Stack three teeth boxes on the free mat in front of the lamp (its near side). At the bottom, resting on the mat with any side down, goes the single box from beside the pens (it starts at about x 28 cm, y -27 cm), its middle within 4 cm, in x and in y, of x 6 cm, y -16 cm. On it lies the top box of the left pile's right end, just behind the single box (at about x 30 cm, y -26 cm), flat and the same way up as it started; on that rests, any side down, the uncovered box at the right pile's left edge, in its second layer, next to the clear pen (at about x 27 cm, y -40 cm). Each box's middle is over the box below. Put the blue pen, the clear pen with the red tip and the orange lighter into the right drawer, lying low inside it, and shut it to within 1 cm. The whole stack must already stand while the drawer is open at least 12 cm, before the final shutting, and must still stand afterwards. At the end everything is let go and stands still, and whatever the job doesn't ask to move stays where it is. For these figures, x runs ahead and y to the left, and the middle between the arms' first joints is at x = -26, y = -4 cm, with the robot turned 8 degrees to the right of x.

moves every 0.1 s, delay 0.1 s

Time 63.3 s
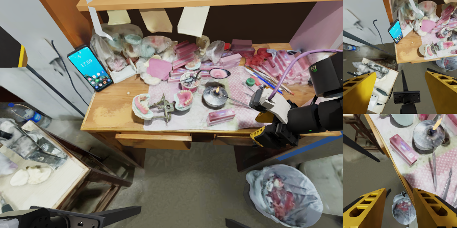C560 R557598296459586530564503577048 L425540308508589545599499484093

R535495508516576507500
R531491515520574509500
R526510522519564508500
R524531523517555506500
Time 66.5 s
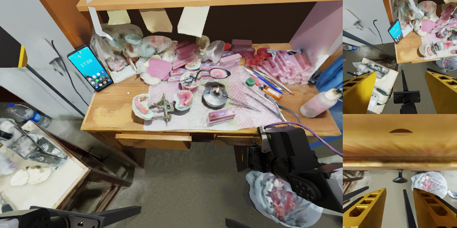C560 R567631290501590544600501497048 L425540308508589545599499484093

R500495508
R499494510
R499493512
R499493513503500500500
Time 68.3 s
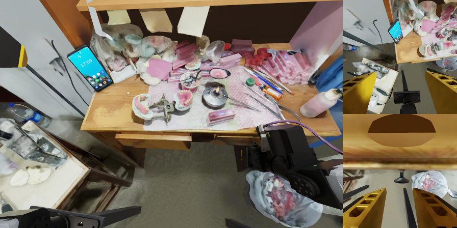C560 R567631290500591542600501497048 L425540308508589545599499484093

R501497505
R501497505
R501497505
R501497505
R501497504
R501497504
R501497504
R501497504
R502497504
R501497504
R501498503
R501498503
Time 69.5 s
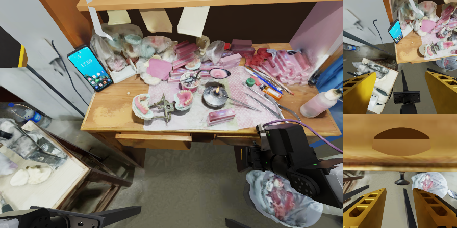C560 R567631291500590543600501498048 L425540308508589545599499484093

R501498503
R501498503
R501498503
R501498503
R501498503
R501498503
R501498503
R501498503
R501498502
R500498502
R500498502
R500498502
R501492506501499500500
R501485510500498500500
R501481516502498501500
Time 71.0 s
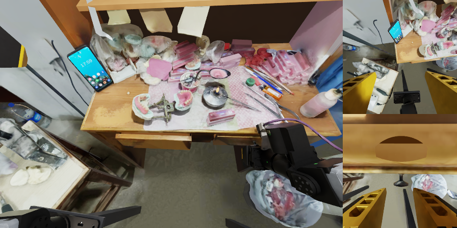C560 R567629293500590544600501498048 L425540308508589545599499484093

R499481518502499502500
R498497506498499501500
R497510494494500500500
R497510494495500500500
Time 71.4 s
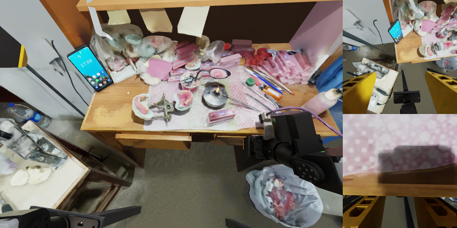C560 R568625298500589546600501498048 L425540308508589545599499484093

R497510494496500500500
R498508494497500500500
R498507494497500500500
R498507494497500500500
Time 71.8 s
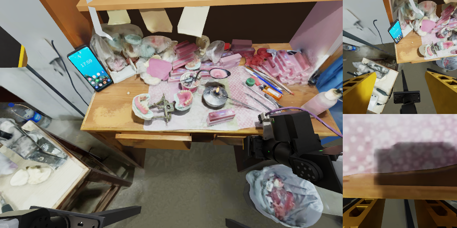C560 R568626298500589545600501498048 L425540308508589545599499484093

R498507494497500500500
R498507494497500500500
R498507494497500500500
R498507494497500500500
R499506495
R499504496
R499503497
R499502497
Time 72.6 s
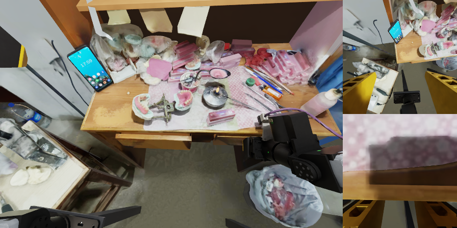C560 R568627297500590544600501497048 L425540308508589545599499484093

R499502497
R499502497
R499502497
R499502497
R499502497
R499502497
R499502497
R499502498
R499502498
R499501498
R499500498
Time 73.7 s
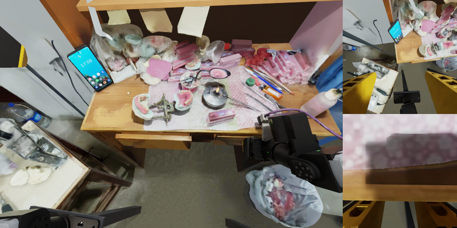C560 R568628297500590544600501497048 L425540308508589545599499484093

R499500498
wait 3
R500500499500500500465
R500500500500500500465
R501500501500501500481
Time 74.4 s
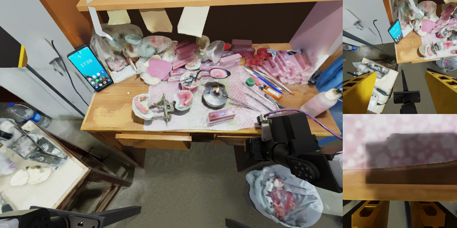C560 R568628297501590544600501497024 L425540308508589545599499484093

R500499501500501501489
R502497492502503500489
R505495483503505500489
R506497468502506500490
R506499458500506500490
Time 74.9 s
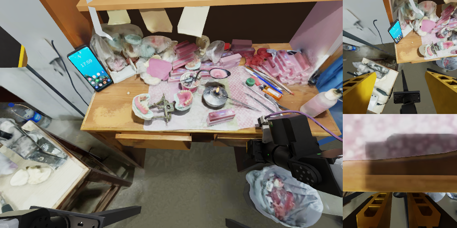C560 R568628292501590544600501497024 L425540308508589545599499484093

R508503446494507499490
R511508436487507497490
R508508431482506499490
R506509426478505501490
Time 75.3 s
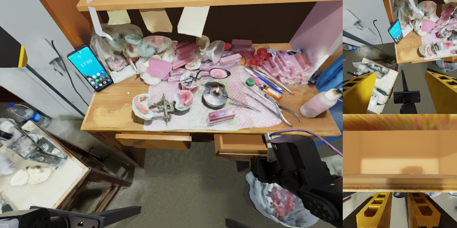C560 R567628279501591541600501496024 L425540308508589545599499484093

R507509426477505500490
R508508426477505500490
R509508432478505499490
R508507436480504499490
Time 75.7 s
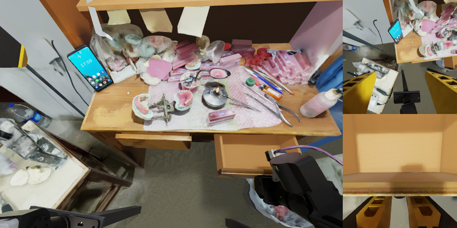C560 R566628264500595530600501495024 L425540308508589545599499484093

R508506448483503499490
R507505456485501499490
R506505468488501499490
R506504476491500499490
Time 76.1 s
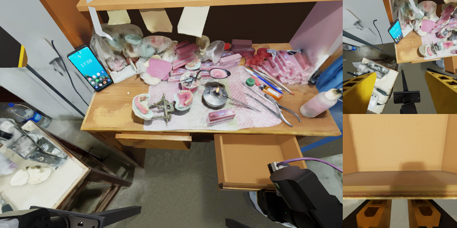C560 R566628257500597524600502494024 L425540308508589545599499484093

R506504479492500499519
R506504480492500499519
R506504481493500499514
R504503486495500500500
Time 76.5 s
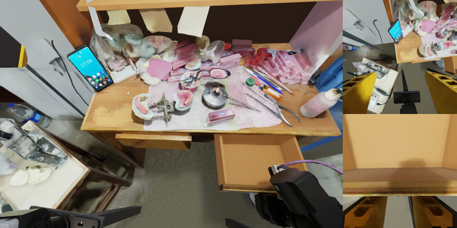C560 R567628254500598521600501494041 L425540308508589545599499484093

R503502489496500500500
R503502491497500500500
R499499500499500500500
R495497509502500501500
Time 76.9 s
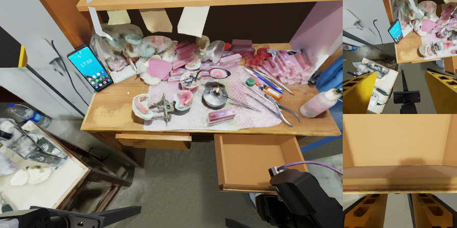C560 R567629253500598519600501494042 L425540308508589545599499484093

R495497509
R495496509
R495496509
R496496508
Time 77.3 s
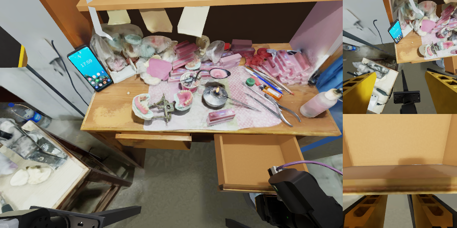C560 R567629253501598518600500494042 L425540308508589545599499484093

R496496508
R496496508
R496496508
R496496508
R496496507
R497497506
R498498504
R499499503
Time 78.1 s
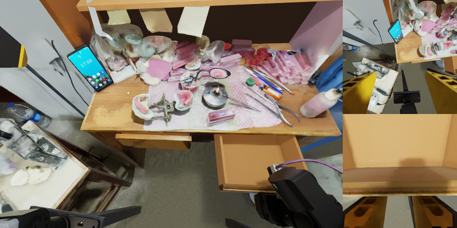C560 R566628254500598519600501494042 L425540308508589545599499484093

R499499503
R499499503
R499499502
R499499502
R499499502
R499499502
R499499502
R499499502
R499499502
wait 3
